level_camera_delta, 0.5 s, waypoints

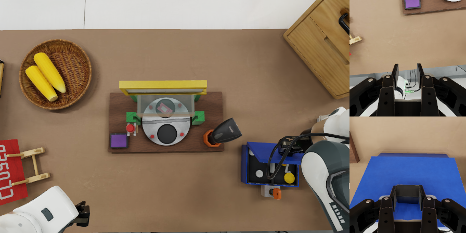R 349 722 -14, -11 97 -19, 99 10 -7, 36. L -250 567 -145, 0 100 0, 100 0 -9, 35. Camera 870, -1 99 13, 100 1 0

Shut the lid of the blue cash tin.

R511529435548503489464 L500500499500499500501
